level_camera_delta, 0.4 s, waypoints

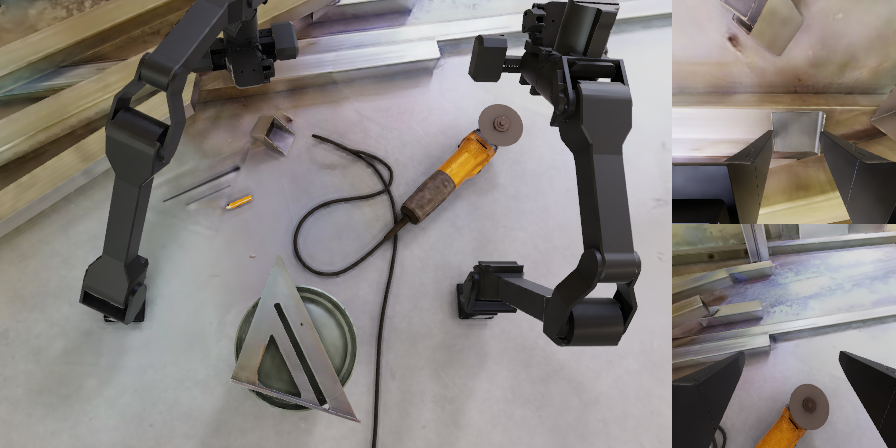R 357 686 478, 0 65 76, 100 -2 1, 86. L -74 885 540, -1 100 9, -98 1 -22, 38. Camera 966, 10 96 26, 99 -11 0

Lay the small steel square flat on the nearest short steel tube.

R500499500500500500500 L502519505501499500462
